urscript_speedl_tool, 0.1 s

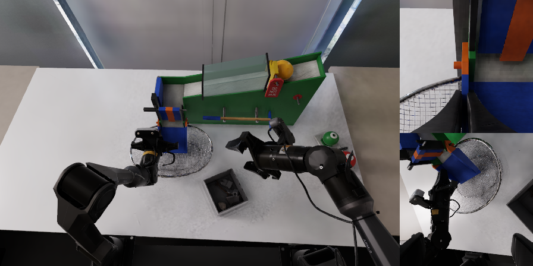R 94 593 237, -63 70 33, 59 71 -39, 82. L -174 788 406, 3 45 89, 100 0 -3, 6. Camera 875, -2 89 46, 100 2 0

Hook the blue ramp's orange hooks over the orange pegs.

speedl(in_tool([0.000, 0.000, 0.000, 0.00, 0.00, 0.00]), a=5) # right
rq_move(43) # right
speedl(in_tool([0.006, -0.002, -0.002, 0.00, 0.00, 0.00]), a=5) # left
rq_move(255) # left
